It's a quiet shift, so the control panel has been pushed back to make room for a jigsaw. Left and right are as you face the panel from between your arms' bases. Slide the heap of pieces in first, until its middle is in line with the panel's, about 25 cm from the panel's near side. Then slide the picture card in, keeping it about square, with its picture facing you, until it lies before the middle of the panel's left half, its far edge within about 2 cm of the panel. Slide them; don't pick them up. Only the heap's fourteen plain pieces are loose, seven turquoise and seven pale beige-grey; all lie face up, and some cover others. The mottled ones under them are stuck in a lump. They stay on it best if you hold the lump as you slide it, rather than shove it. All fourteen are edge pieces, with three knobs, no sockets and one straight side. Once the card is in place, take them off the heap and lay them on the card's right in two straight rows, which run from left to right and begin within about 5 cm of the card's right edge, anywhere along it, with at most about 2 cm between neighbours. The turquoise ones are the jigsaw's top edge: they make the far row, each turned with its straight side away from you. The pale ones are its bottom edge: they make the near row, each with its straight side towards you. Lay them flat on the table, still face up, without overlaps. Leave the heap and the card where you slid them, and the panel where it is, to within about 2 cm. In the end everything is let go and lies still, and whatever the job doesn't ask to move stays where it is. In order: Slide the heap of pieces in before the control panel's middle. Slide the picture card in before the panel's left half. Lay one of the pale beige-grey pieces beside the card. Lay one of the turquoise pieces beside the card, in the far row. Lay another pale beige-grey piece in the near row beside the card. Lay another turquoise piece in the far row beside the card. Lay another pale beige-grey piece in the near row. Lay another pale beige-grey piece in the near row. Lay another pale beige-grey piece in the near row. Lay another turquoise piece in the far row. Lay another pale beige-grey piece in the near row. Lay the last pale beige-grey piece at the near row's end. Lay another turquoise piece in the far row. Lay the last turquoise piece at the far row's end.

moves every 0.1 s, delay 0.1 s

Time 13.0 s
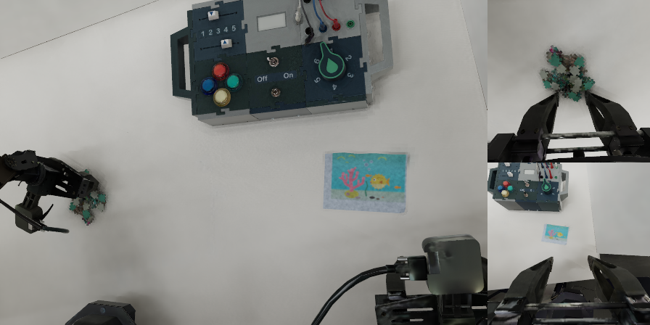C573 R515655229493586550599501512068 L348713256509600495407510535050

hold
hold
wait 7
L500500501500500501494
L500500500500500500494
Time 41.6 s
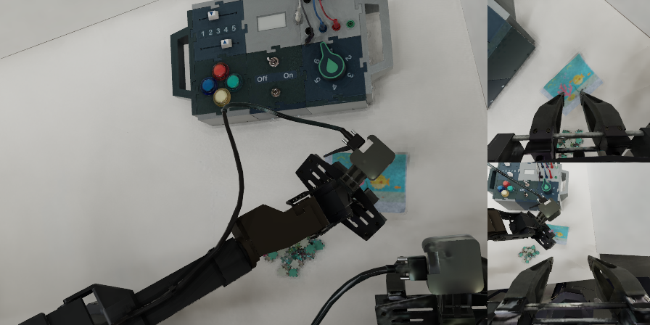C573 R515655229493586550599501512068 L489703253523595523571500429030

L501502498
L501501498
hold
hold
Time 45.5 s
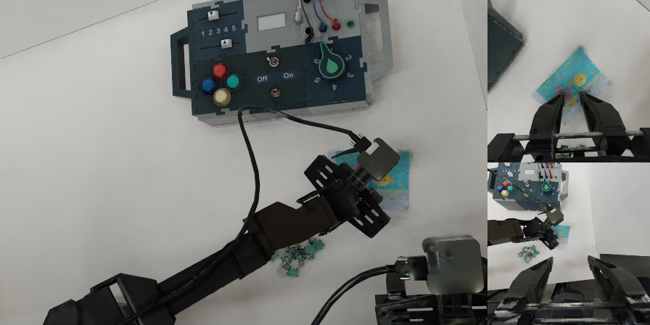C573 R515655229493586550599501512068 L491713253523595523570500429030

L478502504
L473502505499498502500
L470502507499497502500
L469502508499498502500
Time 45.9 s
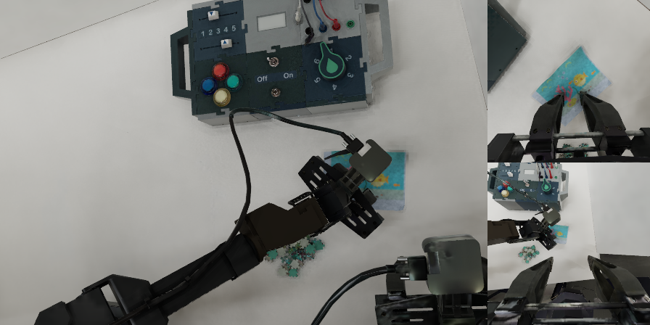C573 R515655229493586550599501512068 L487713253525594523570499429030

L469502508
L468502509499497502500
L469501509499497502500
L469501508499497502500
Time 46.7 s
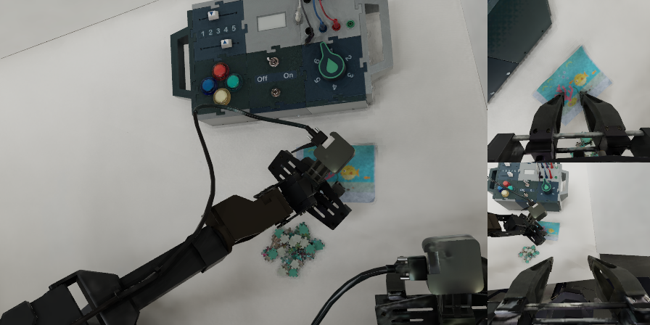C573 R515655229493586550599501512068 L475713256524594524572499431030

L469501507
L469501507
L468502507499497501500
L470501507499497501500
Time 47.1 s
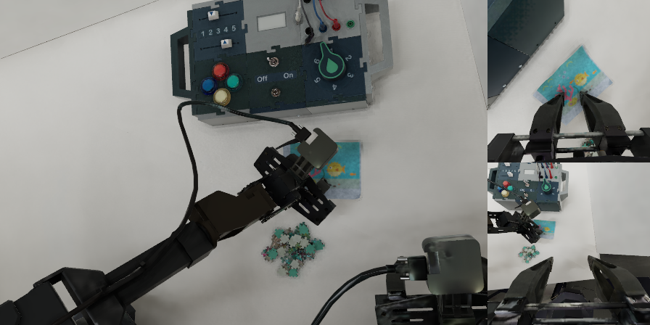C573 R515655229493586550599501512068 L468713258524594524572499431030

L470502506499497501500
L469502504499497502500
L469501505499497502500
L469501505
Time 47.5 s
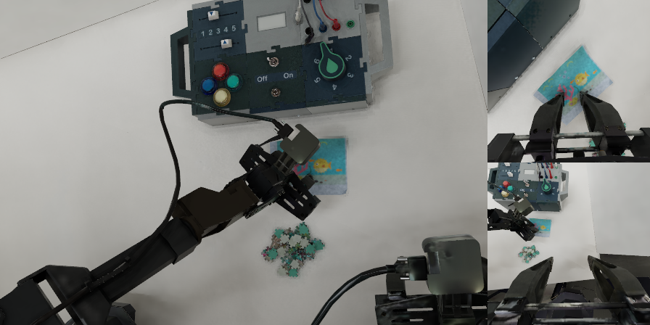C573 R515655229493586550599501512068 L463713259523594525574499432030

L471501505
L476501503
L479500502
L481500502499498501500
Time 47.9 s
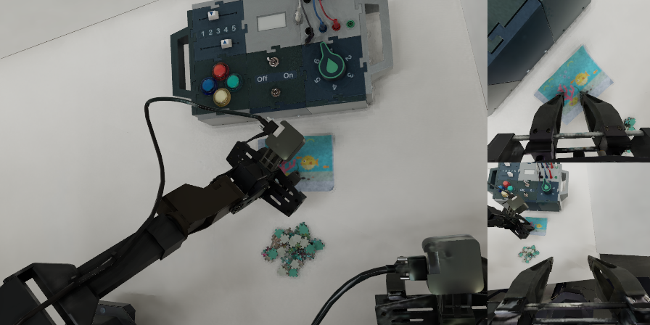C573 R515655229493586550599501512068 L457713261523594525574500433030

L480501502
L480501502
L480500502
L480500502
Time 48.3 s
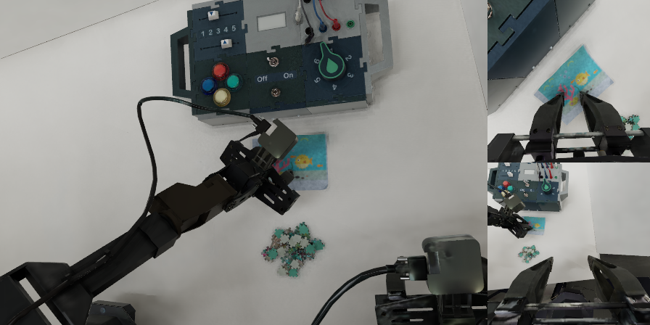C573 R515655229493586550599501512068 L454713261523594524574500433030

L482500502
L485500501
L488500500
L489500500
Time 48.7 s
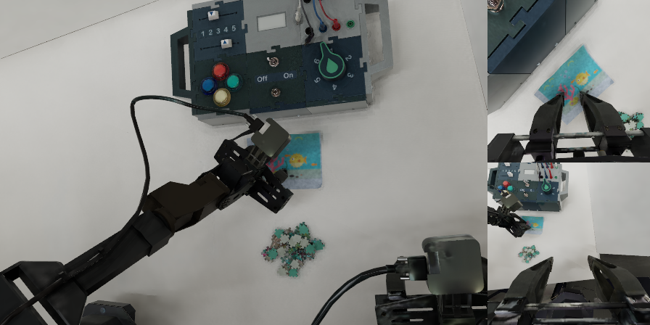C573 R515655229493586550599501512068 L452713262522594524575499433030

L489500499
L489501500
L492500500
L495500500
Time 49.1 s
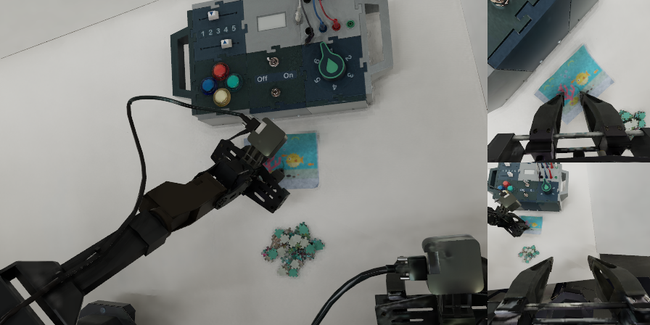C573 R515655229493586550599501512068 L450713262522595524575500434030

L498501499
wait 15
L496500501500499500500
L491502502
L488501503
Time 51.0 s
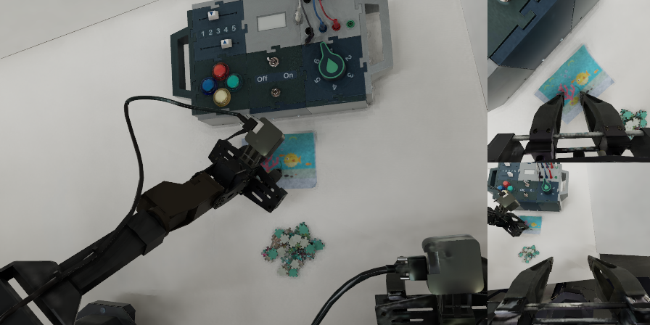C573 R515655229493586550599501512068 L448713262521595524575500434030

L486501504500498500500
L484501504
L483502504
L483502504
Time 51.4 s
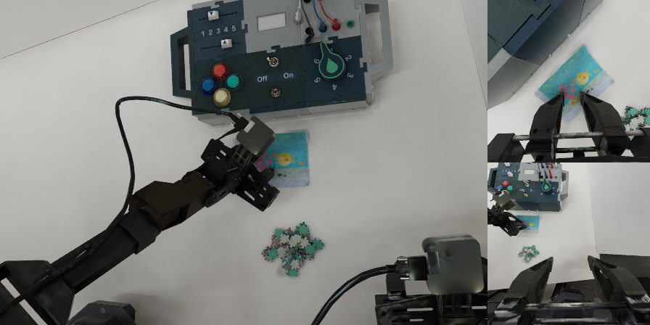C573 R515655229493586550599501512068 L445713262521595524576499435030

L483502504500498500500
L483501504
L483501505
L483501505
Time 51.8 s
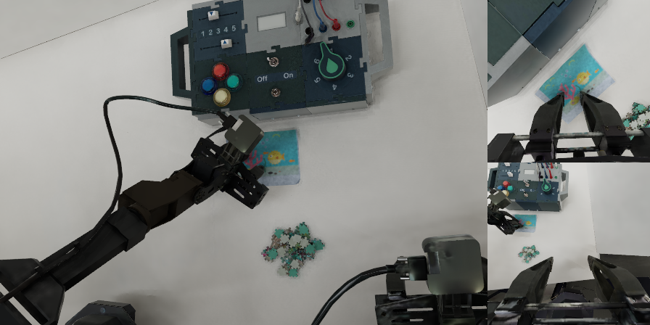C573 R515655229493586550599501512068 L439713263521595524577499436030

L484501504500498500500
L488501503
L490501503
L490501503
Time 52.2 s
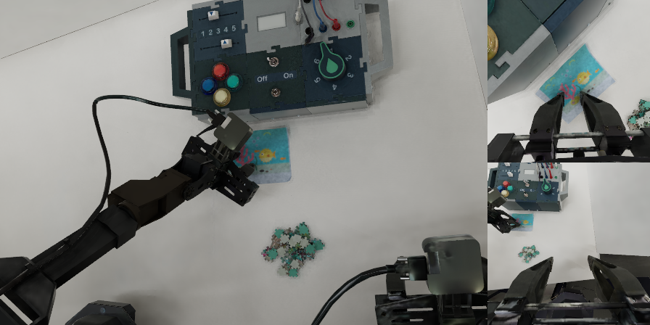C573 R515655229493586550599501512068 L436713264521595524577499437030

L489501503
L491500503
L491501502
L490501503
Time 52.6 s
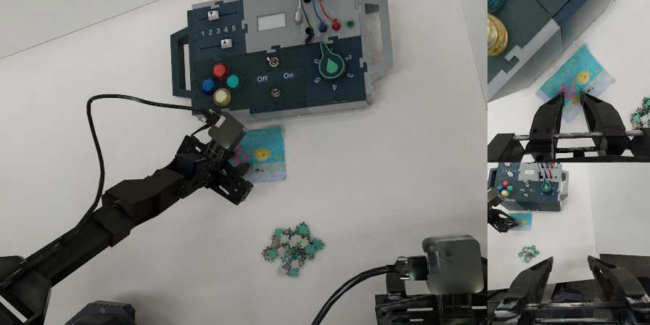C573 R515655229493586550599501512068 L433713264521595524577499437030

L492501503500498500500
L495500502
L496501502
L497500501
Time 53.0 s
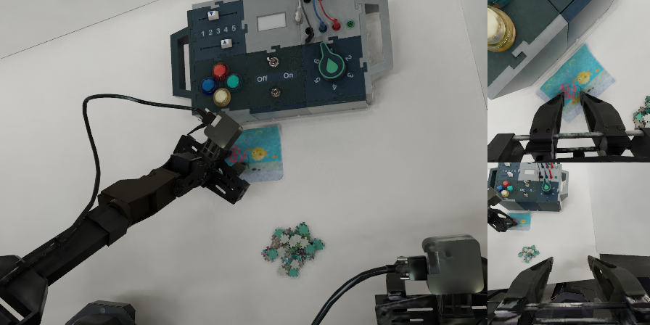C573 R515655229493586550599501512068 L432713265521595524578499437030

L497500501
L498501501
L499500502
hold
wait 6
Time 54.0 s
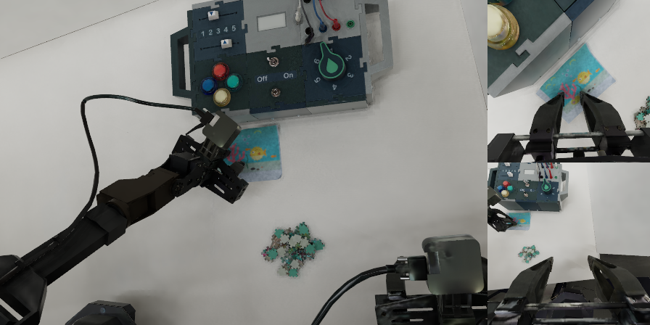C573 R515655229493586550599501512068 L431713265521595525578499438030

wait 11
R494507497497498498460 L501499501
R488514494493497497460 L500499500
R480524488491495496466 L501496500
R476529485490495496485 L501493501
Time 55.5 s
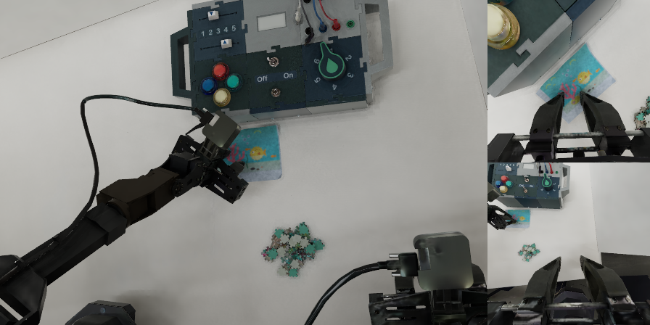C573 R512658227494589545599500513027 L431713265521595525579499438030

R481525487492495496494 L501493500
R481526487493496496500 L501486498
R479528486493497497500 L503477497
R477529484493495497500 L503473496
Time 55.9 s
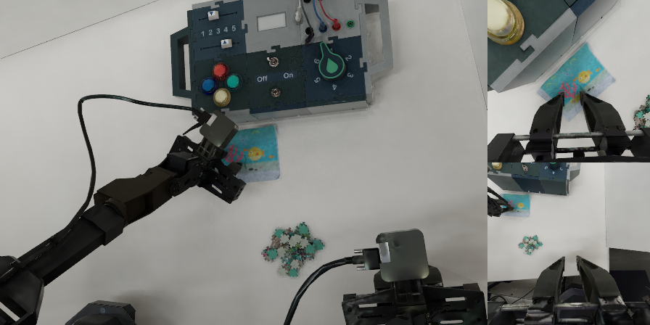C573 R504667223495593536599498517021 L430711264519595523579499439030

R477530484493495497500 L497470493
R477531484493495497500 L489468490
R479531484493495497500 L486467490
R479531484493495497500 L479472489
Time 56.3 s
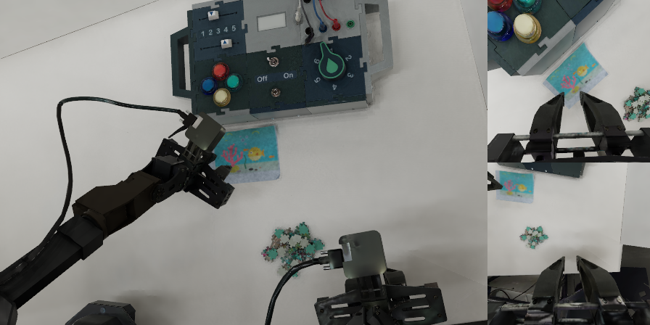C573 R495677219496596528598498522021 L425702261520595524580499439030

R478532485493496497500 L475476488
R479530486493496498500 L473479488
R479530487493495498500 L472480488
R477529489493496498500 L471482486
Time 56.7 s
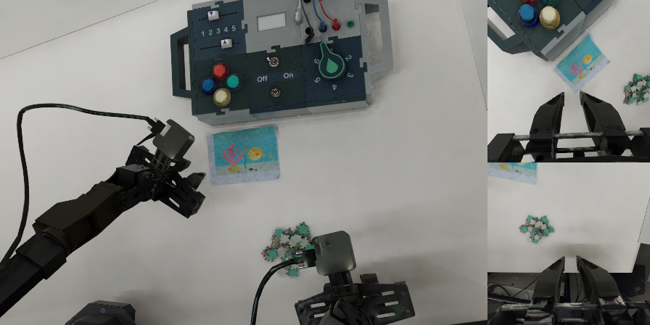C573 R488688214498598519596497526021 L415695258520595524579499439030

R478526491494496499500 L472484488
R479523493494496500500 L471485488
R481522493494496499500 L470485487
R483519495494497499500 L472485488
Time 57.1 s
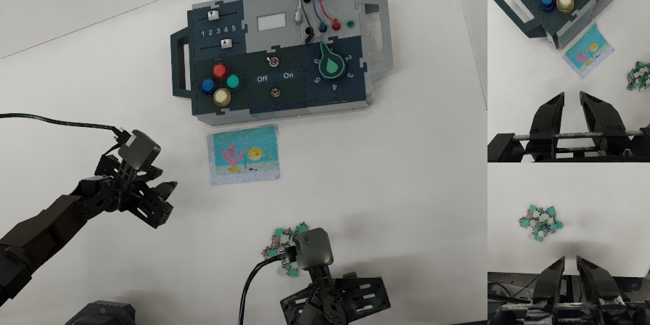C573 R482697212500599511595497530021 L404691254520595524579499439030

R486515495494496499500 L473486488
R488511497494496500500 L477488489
R491509498495497500500 L479490491
R493506499496498500500 L485492492
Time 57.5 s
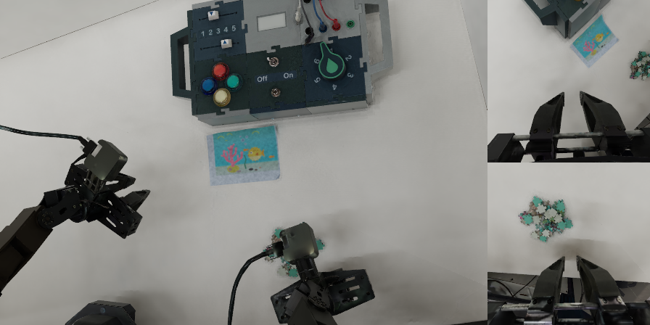C573 R477703210502600502594498535021 L393686250521595524579498439030

R496502500 L489493494
R498499500 L491493496
R499498500 L494495496
R499497500 L495496496
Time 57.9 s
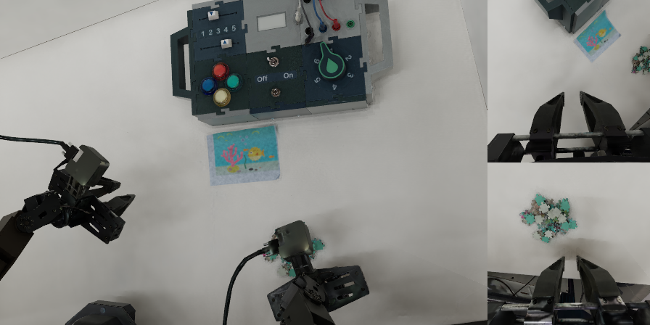C573 R476704210502600500593498536021 L388684248521595525579498439030

R500497500 L496495498
R499497500 L497496497
R499497501 L497496497
R500498500 L498497497
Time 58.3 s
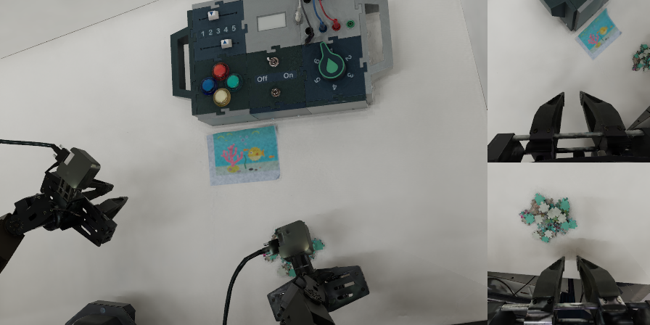C573 R476704210502600500593498536021 L385683247521595525579498439030

L500498499
L502498500
L504499500
L504499500
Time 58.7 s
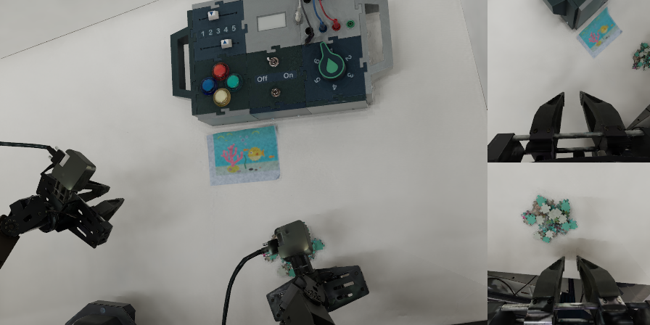C573 R476704210501600501593499536021 L384683247521595524579498439030

L504499500
L504499500
L503499500
L503499501
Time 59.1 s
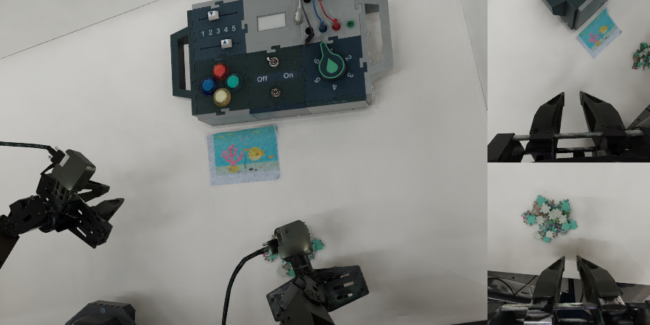C573 R476704210501600501593499536021 L384683247521595525579498439030

L503499500
L502500500
hold
hold
